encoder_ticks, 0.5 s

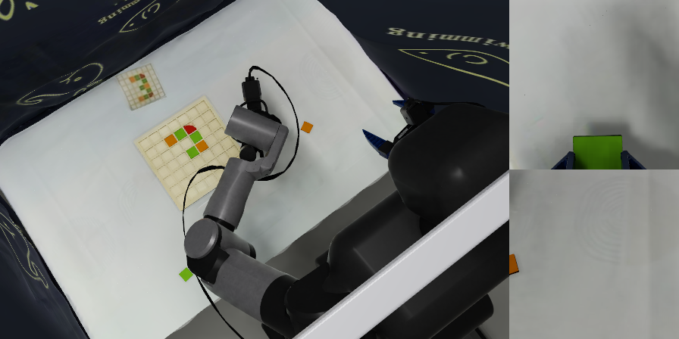R joints 47 -34 20 -140 17 26 -56, 244 -215 126, 80 13 -58, 13 -99 -4, 102. L joints -51 27 -55 -82 -140 -69 -122, 431 23 42, 28 -19 -94, -45 -89 5, 24. Camera 89 283 1415, 18 -14 -97, -60 -80 0
2578,1664,2278,450,2238,2347,1410,102,1473,2351,1419,1119,458,1265,660,24

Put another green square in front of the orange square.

2578,1664,2278,450,2238,2347,1410,102,1539,2477,1524,1087,538,1209,557,13
